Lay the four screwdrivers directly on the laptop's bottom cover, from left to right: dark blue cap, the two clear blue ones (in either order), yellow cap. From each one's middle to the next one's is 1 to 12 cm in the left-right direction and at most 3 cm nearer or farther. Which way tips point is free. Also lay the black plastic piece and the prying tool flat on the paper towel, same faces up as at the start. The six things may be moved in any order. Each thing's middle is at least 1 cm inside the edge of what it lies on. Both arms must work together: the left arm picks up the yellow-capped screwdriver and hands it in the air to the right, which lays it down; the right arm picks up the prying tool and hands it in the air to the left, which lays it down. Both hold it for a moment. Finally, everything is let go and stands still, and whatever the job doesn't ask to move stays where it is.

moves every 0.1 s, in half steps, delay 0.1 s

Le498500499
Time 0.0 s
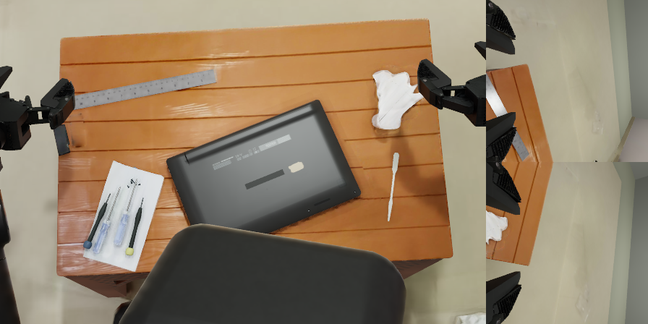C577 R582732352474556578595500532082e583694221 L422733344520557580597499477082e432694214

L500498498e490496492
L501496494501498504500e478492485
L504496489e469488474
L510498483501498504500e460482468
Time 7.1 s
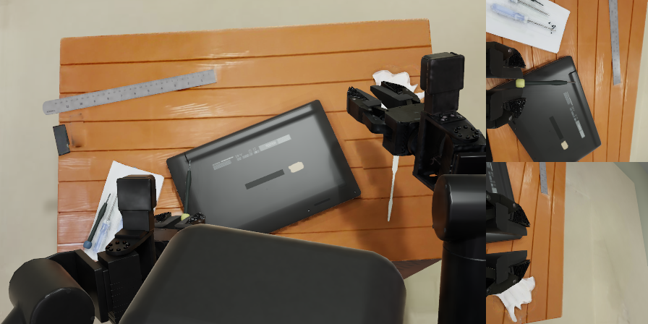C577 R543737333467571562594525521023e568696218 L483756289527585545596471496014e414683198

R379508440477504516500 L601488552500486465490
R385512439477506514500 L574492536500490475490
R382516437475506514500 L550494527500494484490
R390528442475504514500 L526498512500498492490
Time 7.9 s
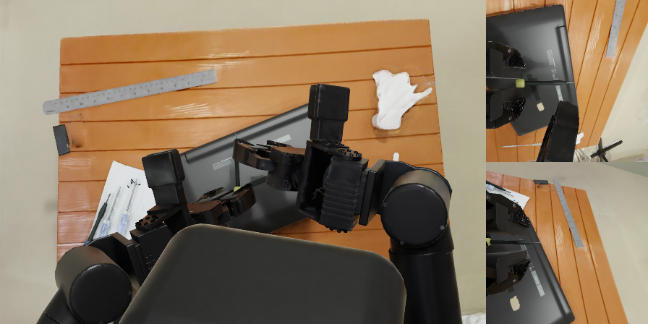C577 R503746314455579542588547505023e565696218 L499754297540578548588453504014e425690201

R494508501e522500507
hold
hold
hold
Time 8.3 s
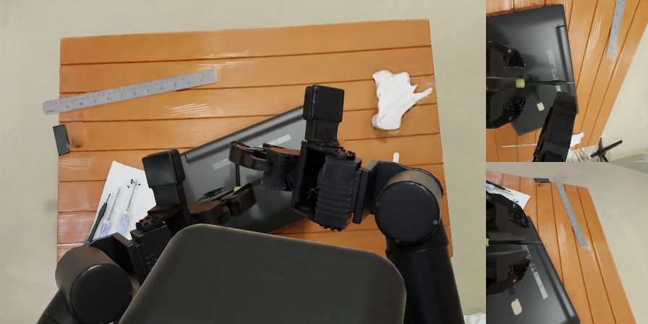C577 R502747314456579542588547504023e567696219 L500754297540578548588453504014e425690201

hold
hold
R492512494
R485524487
R480532484e529498501
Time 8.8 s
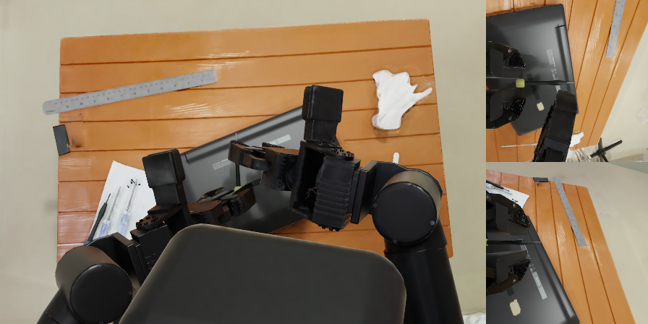C577 R501748313456579543588547504023e568696219 L500754297540578548588453504014e425690201

R481532490e538498512
R489526496
R489514496
R496506499500500500478
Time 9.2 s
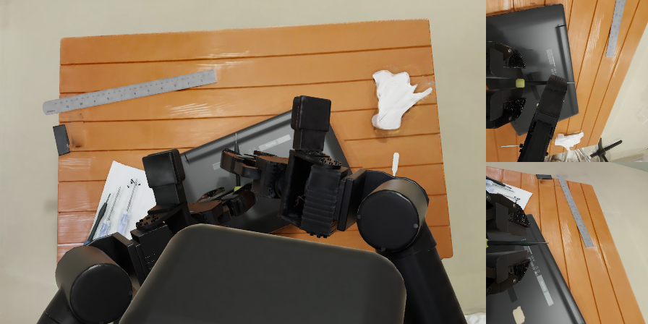C577 R498753312456579542588547504023e572696220 L500754297540578548588453504014e425690201

R498502500500500500478e519498510
R500500500500500500485e519498510
R500500500500498500492
R500500500500500500492
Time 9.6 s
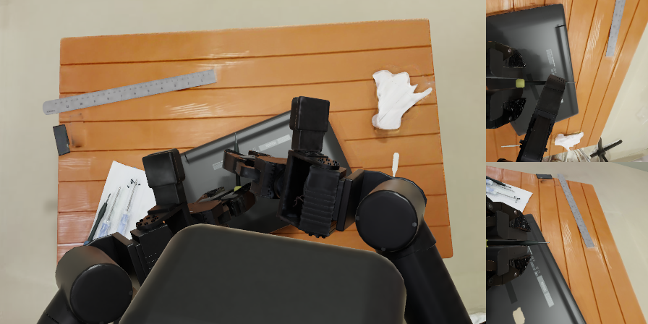C577 R498753312456579542588547504009e573696221 L500754297540578548588453504014e425690201

R500500500500500500492
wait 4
L500500500500500500514
L500500500500500500507
L500500500500500500505
hold
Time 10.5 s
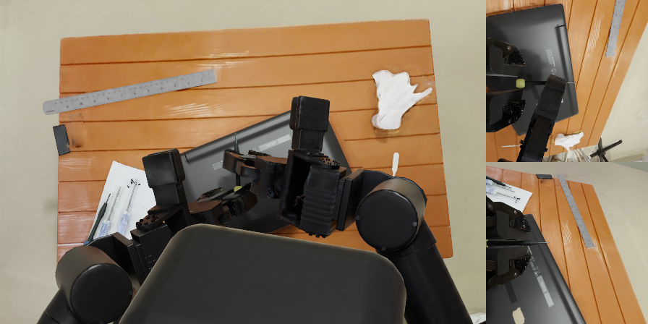C577 R498753312456579542588547504009e574696221 L500754297540578548588453504020e425689201

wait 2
L487480499
L475462498
R521508501500498490492e533496519 L435480493490508519500
R542514502501496479492e546494528 L405508481480518536500
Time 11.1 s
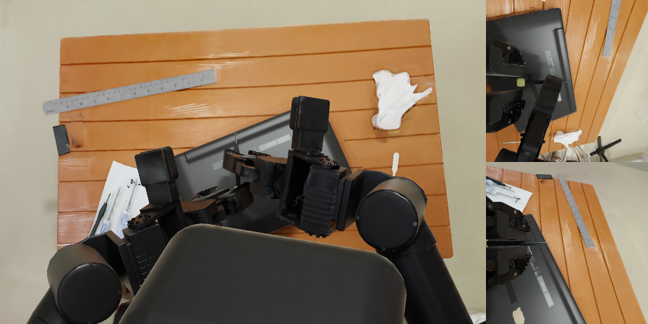C577 R499754312457580541589545504009e576695222 L494751294538582544590457503020e422689203

R576522509505492462492 L387518490479522542500
R590524505503488454492 L385526490477522542500
R592532507505488452492 L384530488475524543500
R584540509505488453492 L388530487475524543500
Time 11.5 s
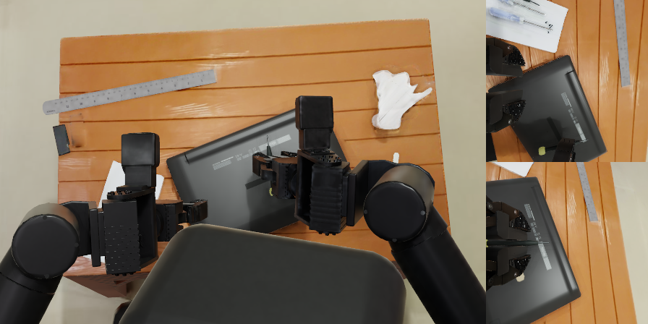C577 R515759313477588541597520510009e582694227 L475755290519595526598482494020e415688214

R551540500501490469492 L392534488477524542500
R525532502500494484492 L398538487475524541500
R508524500501498494492e511496514 L426536493481518531500e472474574
R502520500e512496509 L455532500487512522500e475474561
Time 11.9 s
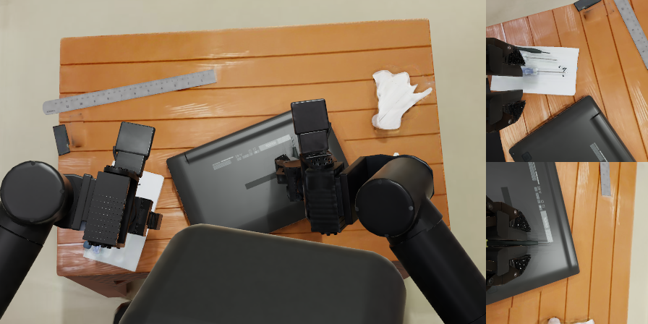C577 R524766314493590542599501515009e584694231 L453763287492599506597509477020e411685229

R500512500500500500514 L476518502495508512500
R500504500500500500512 L492506502
R502500501500500500510 L497500503
hold
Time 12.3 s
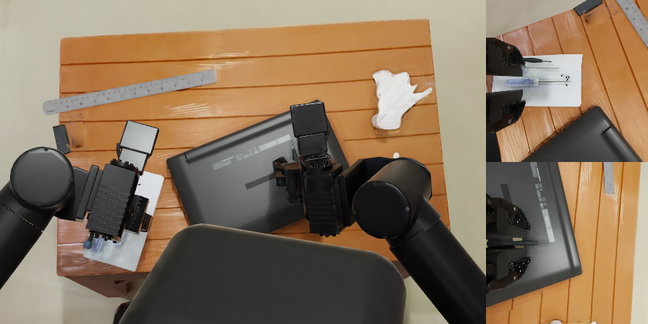C577 R524768313493590542599501515017e585693232 L450766287487599504596513474020e408683235

hold
hold
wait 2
R502484501
R502470501
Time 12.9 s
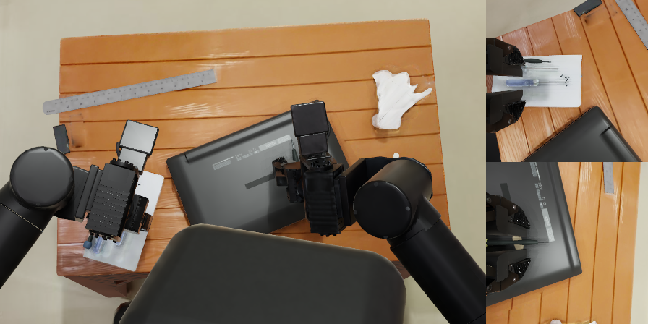C577 R525767313493591542599501515020e585693232 L450765287487599504596514474020e408683235

R503464503
R502466501 Le479480517
R502480500 Le479480517
R500492500
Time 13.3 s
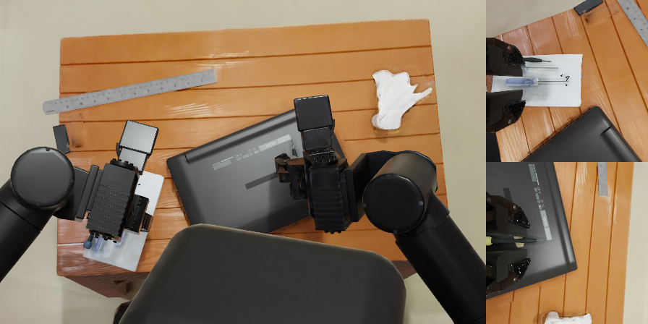C577 R525761314493590542599501515020e585693232 L450766287487599504596514474020e407681236

hold
hold
hold
hold
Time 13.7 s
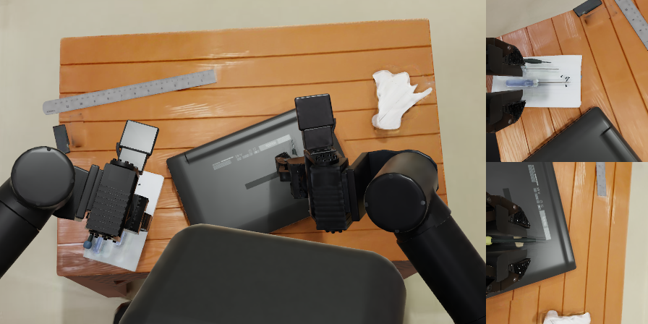C577 R526761314493590542599501515020e585693232 L450766287487599504595514474020e406681237

hold
hold
hold
hold
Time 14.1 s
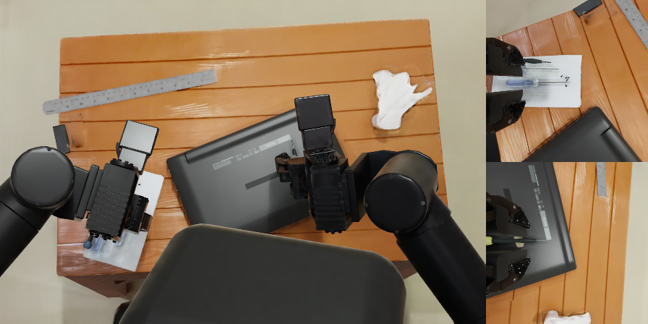C577 R525761314493590542599501515020e585693232 L450765287487599504595514474020e406681237

L499516506
L499532515500498500500
L497536513
L498530509
L497522505
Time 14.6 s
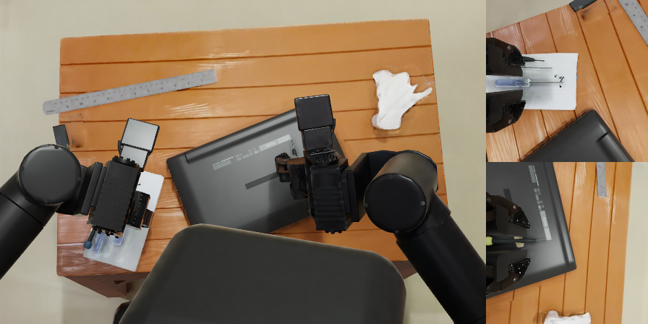C577 R525761314493590542599501515020e585693232 L449771290487599504596514475020e407681238

L498516500e498496511
L498512500e496496509
L494512499
L496508501499500502480
